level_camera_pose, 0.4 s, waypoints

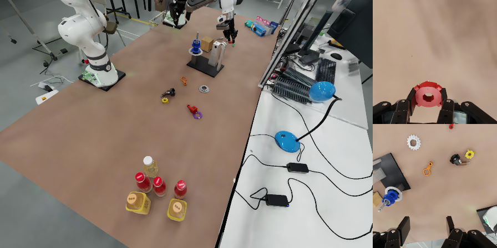R -2 305 769, -13 90 41, -79 16 -59, 60. L 429 669 1330, 37 91 -17, -58 37 73, 40. Camera 767, 5 83 56, 100 -6 0
R500576442487590541421516441060 L607667583537591483442537573040

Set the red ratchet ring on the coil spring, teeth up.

R505580457481581556413513452061 L594654581547583469447555565000
